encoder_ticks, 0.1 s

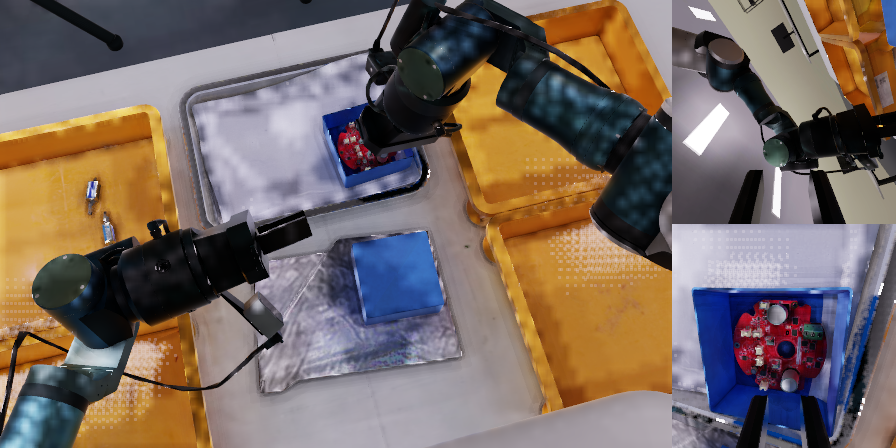R joints -69 -32 41 -58 -60 70 -64, 460 -116 66, 7 22 -97, 9 -97 -21, 23. L joints -25 38 -20 -89 135 62 -43, 309 46 224, 11 -99 7, 51 0 -86, 33. Camera 63 67 875, 34 -9 -94, -26 -97 0
1265,1687,2520,1390,1364,2847,1320,23,1764,2476,1825,1041,3587,2749,1563,33

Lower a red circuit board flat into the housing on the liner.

1267,1681,2532,1332,1402,2853,1377,23,1764,2476,1825,1041,3587,2749,1563,34
